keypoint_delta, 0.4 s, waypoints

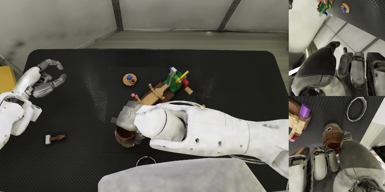R -50 675 188, 1 100 2, 70 0 -71, 78, tips -53 -53 202, -50 -145 201, -18 -77 99, 1 -78 93, 19 -85 82. L -286 597 372, 77 46 45, -50 -3 87, 22, tips -45 82 195, -44 111 195, -21 74 101, -1 77 95, 18 83 84. Camera 786, 0 91 42, 100 0 0

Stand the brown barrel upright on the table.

R500503499531501470470501531t500500500i500500500 L500500500498500504502500496t500500500i500499500l500500500
